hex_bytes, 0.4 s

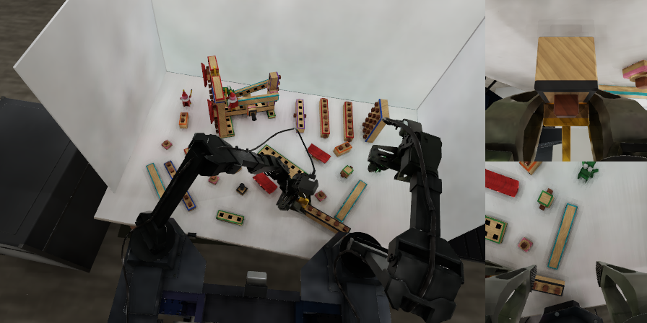R 414 737 389, 6 98 19, 93 1 -36, 66. L 227 951 361, 58 70 -42, 55 4 83, 31. Camera 996, 1 87 50, 100 -1 0

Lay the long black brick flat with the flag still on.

7FD80C8058007FE80E02285B7DD84F7CB83283DFFF
